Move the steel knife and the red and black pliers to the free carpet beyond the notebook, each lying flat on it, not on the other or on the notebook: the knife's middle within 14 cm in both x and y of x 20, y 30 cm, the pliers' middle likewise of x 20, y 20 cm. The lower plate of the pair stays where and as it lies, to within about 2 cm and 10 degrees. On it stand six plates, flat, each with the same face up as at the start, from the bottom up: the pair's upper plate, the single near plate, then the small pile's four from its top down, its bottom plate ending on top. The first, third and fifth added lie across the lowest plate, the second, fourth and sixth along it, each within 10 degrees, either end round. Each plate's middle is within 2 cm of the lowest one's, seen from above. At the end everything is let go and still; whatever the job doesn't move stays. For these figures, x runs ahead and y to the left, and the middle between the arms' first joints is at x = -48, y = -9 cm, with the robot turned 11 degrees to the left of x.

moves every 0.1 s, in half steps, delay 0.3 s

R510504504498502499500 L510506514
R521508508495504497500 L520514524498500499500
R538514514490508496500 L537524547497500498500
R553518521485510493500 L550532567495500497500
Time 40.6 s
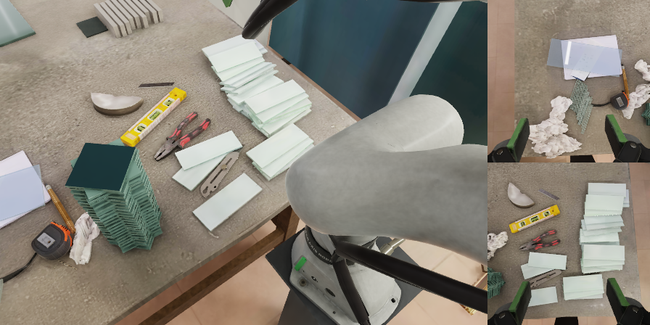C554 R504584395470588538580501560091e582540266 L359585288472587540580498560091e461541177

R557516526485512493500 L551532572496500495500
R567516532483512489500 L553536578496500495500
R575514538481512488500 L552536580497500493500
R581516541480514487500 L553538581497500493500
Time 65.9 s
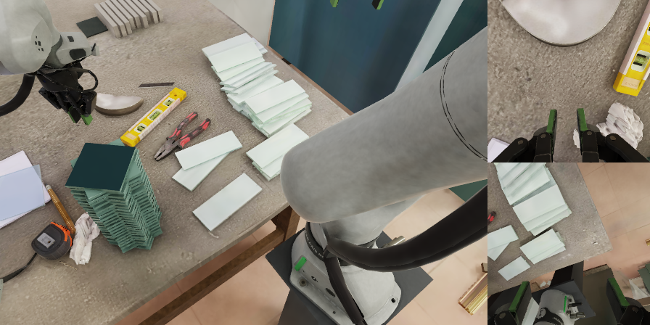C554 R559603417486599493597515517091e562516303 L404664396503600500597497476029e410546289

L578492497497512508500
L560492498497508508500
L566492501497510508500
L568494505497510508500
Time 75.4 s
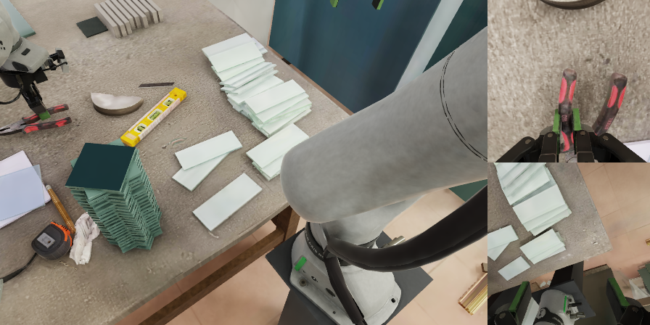C554 R559603417486599493597515517091e562516303 L370675410499600501554501416017e395571298

L494502501
L496500500
L497498501
L496496502
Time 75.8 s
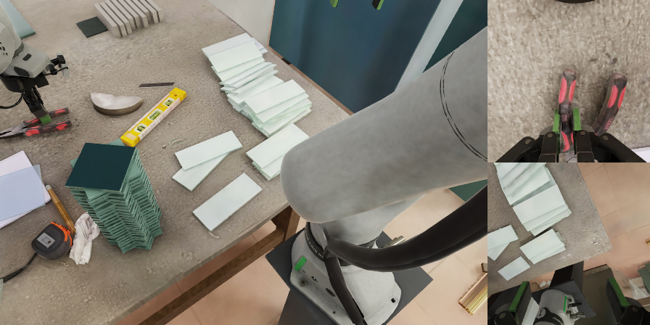C554 R559603417486599493597515517091e562516303 L369678410499600501554501416017e395574299

L497494501
L496496500
L496496500
L496496500
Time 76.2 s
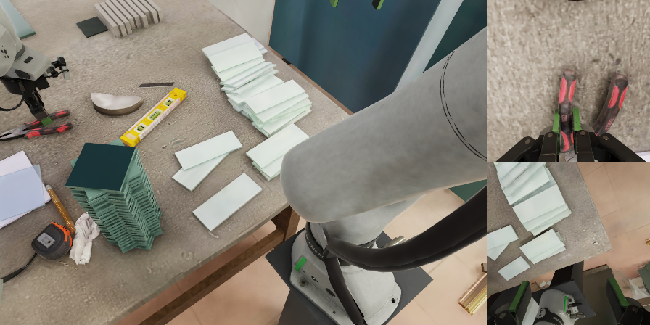C554 R559603417486599493597515517091e562516303 L368679410499600501554501416017e395576299

L496496500
L497496498
L497496498
L497496498
L497496498
L498496499
L499496497
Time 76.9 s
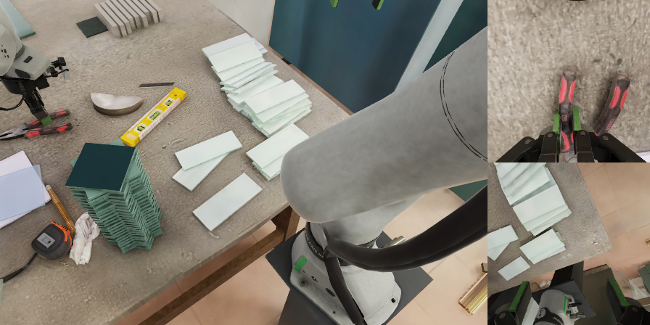C554 R559603417486599493597515517091e562516303 L368679410499600500554501416017e395577299

L501496498
L501496498
L503496499
L503496499
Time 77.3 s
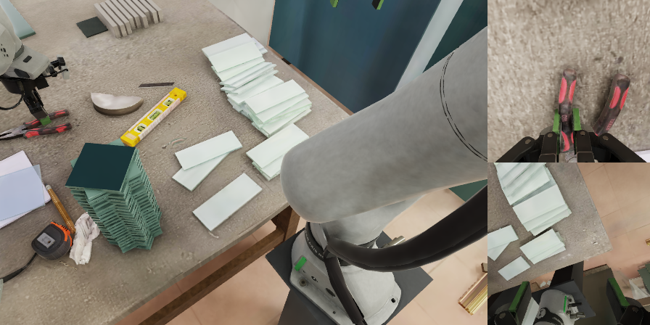C554 R559603417486599493597515517091e562516303 L368679410499600500554500416017e394577299

L504496500
L504496500
L504496500500500500514
L503496499500500500512
L503496499500500500512
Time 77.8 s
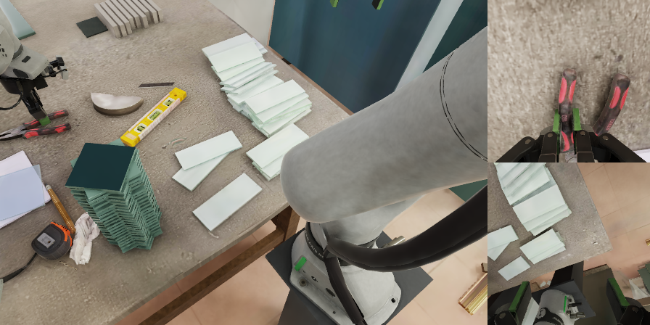C554 R559603417486599493597515517091e562515303 L368679410500600500554500416017e394577299

L501498498500500500505
L502500497
L501502494
L501502494
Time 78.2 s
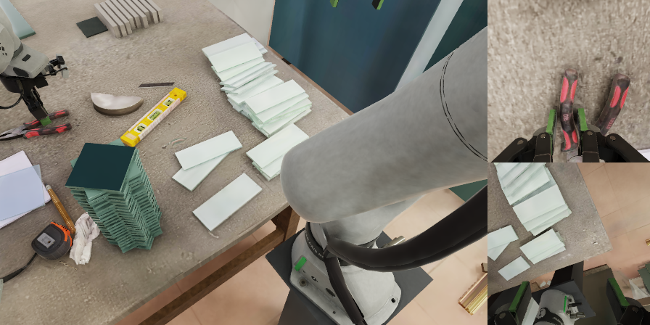C554 R559603417486599493597515517091e562515303 L368679411500600500554500416029e394577299

L500502496
L500502496
L500502496
L500502496
L500484496
L499466497
L505426496
L511394493
L540402485
L568424479
L589452471
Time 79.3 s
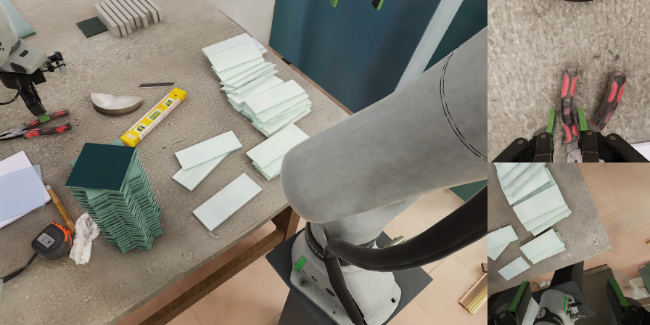C554 R559603417486599493597515517091e562515303 L368672411499600500553501415029e395573298

L572478472
L574492476
L576498477503496499500
L587502479
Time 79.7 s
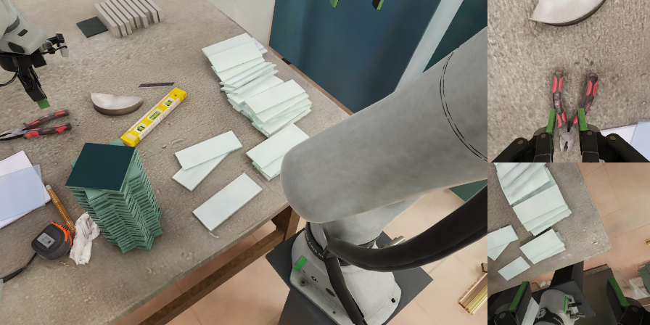C554 R559603417486599493597515517091e562515303 L376662409500600499552500414029e397564296

L571500481
L574496480
L577494479
L585492480502496501500
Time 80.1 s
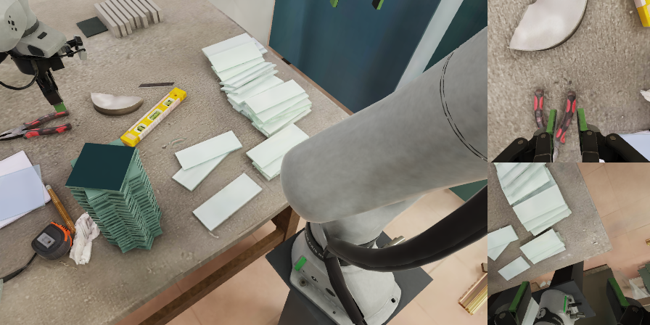C554 R559603417486599493597515517091e562515303 L389662405500600499551499414029e401557294

L569492484
L571492485
L573494485504494500500
L582496483504494500500
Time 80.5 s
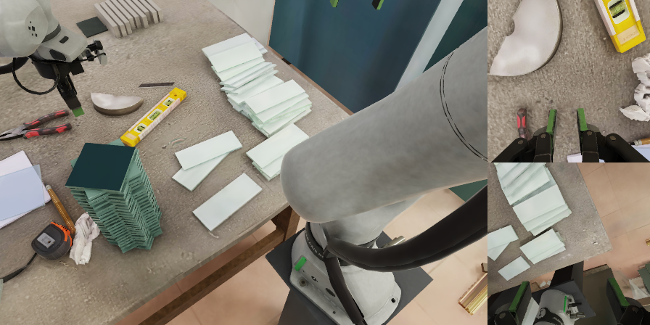C554 R559603417486599493597515517091e562515303 L401662402500600498550498413029e404553292

L565496486504494500500
L568496486503496502500
L571496485505496503500
L581496484505496503500
